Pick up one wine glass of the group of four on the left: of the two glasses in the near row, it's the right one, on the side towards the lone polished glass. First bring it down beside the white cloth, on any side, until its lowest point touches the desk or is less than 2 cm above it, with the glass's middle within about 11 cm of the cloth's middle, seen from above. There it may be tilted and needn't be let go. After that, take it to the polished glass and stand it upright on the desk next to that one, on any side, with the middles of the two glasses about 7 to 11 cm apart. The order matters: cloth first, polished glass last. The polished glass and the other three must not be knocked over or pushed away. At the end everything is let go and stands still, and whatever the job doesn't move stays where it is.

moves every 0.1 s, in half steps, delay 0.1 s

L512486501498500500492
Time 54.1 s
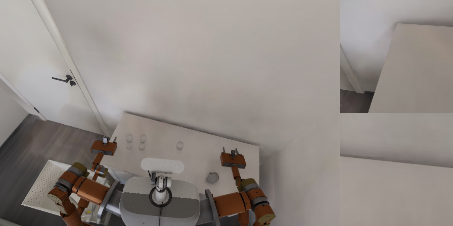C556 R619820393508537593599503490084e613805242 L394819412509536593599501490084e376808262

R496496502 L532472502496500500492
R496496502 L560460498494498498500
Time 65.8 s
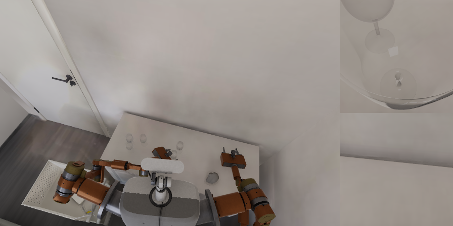C556 R619821393508537593599503490084e613805242 L514829381563564543556500417084e387806352

L462438475
L460436473e491508485
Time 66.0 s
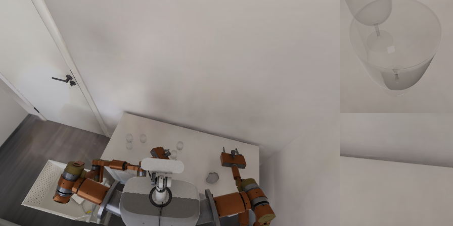C556 R619821393508537593599503490084e613805242 L511823378564564543556500417084e385806352

L462440475e496510478
L474458480
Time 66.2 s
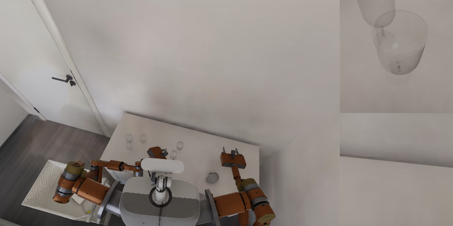C556 R619821393508537593599503490084e613805242 L506816376563564543556500417084e384806351

L483472487
L492488495
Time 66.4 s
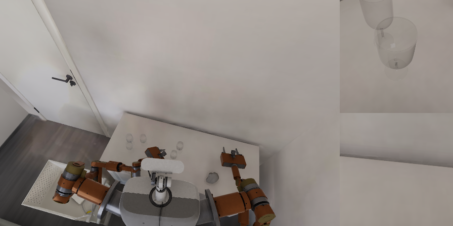C556 R619821393508537593599503490084e613805242 L504811374564564543556500417084e384807350

Le503504490
Le503504490
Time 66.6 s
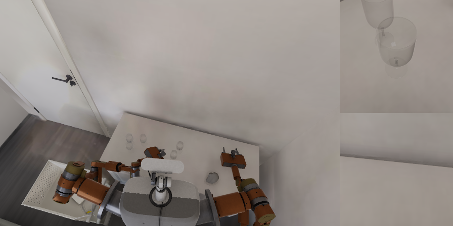C556 R619821393508537593599503490084e613805242 L503810373564564543556500417084e384807350

hold
hold
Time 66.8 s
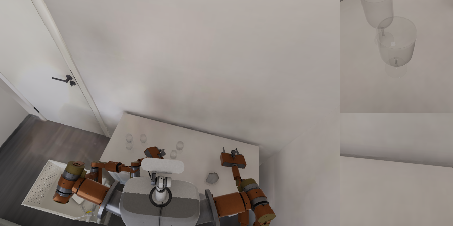C556 R619821393508537593599503490084e613805242 L503810373564564543556500417084e384807349

hold
hold
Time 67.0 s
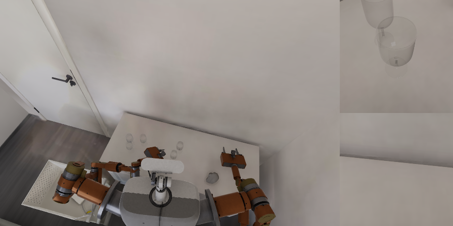C556 R619821393508537593599503490084e613805242 L503810373564564543556500417084e384807349

hold
hold
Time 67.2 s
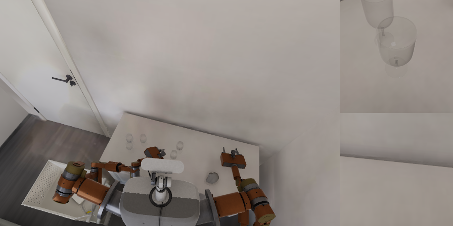C556 R619821393508537593599503490084e613805242 L503810373564564543556500417084e384807349

hold
hold
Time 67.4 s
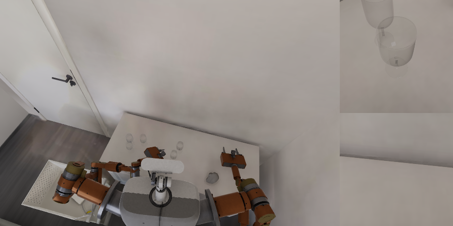C556 R619821393508537593599503490084e613805242 L503810373564564543556500417084e384807349

hold
hold
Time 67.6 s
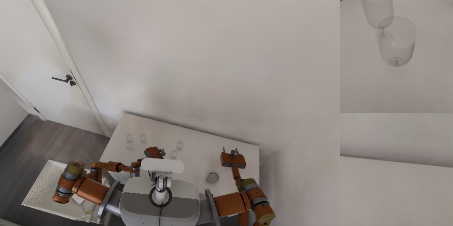C556 R619821393508537593599503490084e613805242 L503810373564564543556500417084e384807349

hold
hold
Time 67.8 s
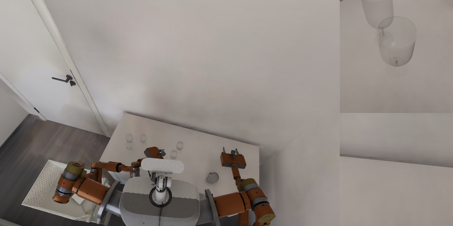C556 R619821393508537593599503490084e613805242 L503810373564564543556500417084e384807349

hold
hold
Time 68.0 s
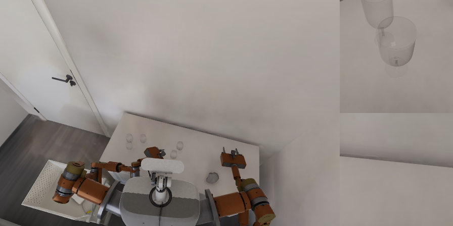C556 R619821393508537593599503490084e613805242 L503810373564564543556500417084e384807349

done
